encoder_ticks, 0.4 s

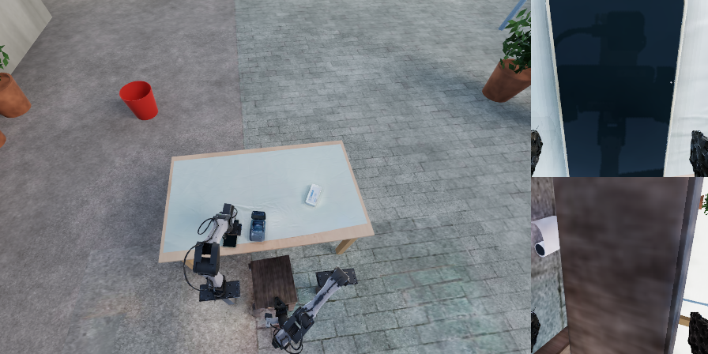R joints 127 189 116 -59 54 51, -67 5 244, 89 17 -43, 43 3 90, 93. L joints -13 95 60 -47 0 -4, 300 243 556, 12 -3 -99, -17 -99 1, 93. Camera -199 92 1910, 53 -5 -85, -10 -99 0
3495,4202,3372,1375,2662,2628,93,1903,3129,2725,1510,2044,2006,93

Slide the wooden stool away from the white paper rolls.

3493,4199,3361,1390,2693,2618,90,1892,3060,2851,1305,2045,1993,94
